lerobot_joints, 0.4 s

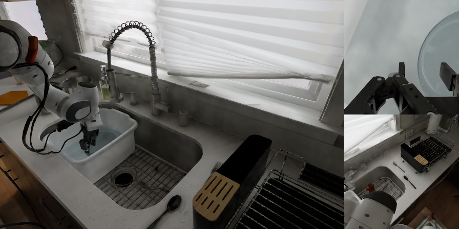R joints 20 27 7 -125 15 151 71, 478 274 -109, -11 16 -98, 86 52 -1, 49. Camera 141 -556 563, 64 56 -52, 65 -76 -2
{"j1.pos": 20.1, "j2.pos": 26.6, "j3.pos": 6.7, "j4.pos": -124.9, "j5.pos": 14.9, "j6.pos": 151.0, "j7.pos": 71.4, "grip.pos": 59}

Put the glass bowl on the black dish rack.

{"j1.pos": 18.9, "j2.pos": 34.5, "j3.pos": 7.9, "j4.pos": -121.0, "j5.pos": 15.7, "j6.pos": 154.9, "j7.pos": 68.4, "grip.pos": 54}
